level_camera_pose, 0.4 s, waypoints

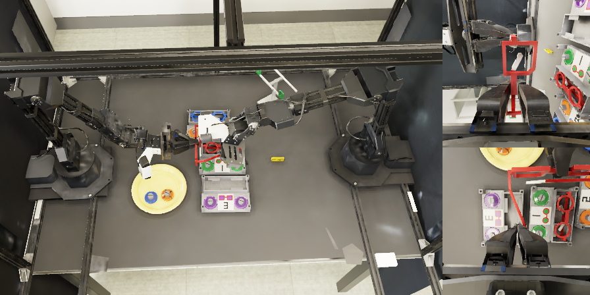R 6 1004 574, -35 94 -2, -3 1 100, 0. L -79 1004 623, 99 10 -4, -10 100 -2, 7. Camera 1175, 0 86 52, 100 0 0
R501751393465594498497501600000 L480751406599510496490600498007

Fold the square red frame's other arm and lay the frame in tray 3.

R495752405465594499498501600000 L480751406599510496490600499000
